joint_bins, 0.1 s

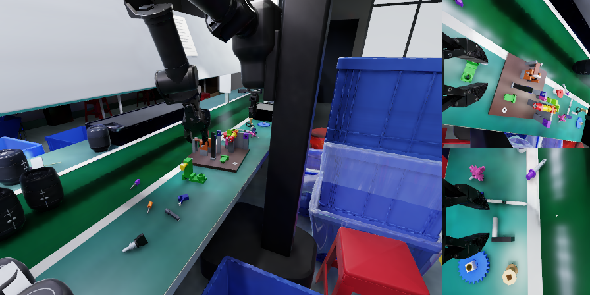R joints 39 -63 -23 -92 -49 65 28, 165 -562 101, 1 17 -99, -1 -99 -17, 50. L joints 30 114 -46 -134 37 -12 12, 146 260 193, 24 -52 -82, -91 -42 0, 44. Camera -341 1039 533, 40 -83 -38, -90 -43 0

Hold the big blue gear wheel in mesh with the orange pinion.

125 127 131 128 131 130 121 123 128 128 128 128 128 128 128 110
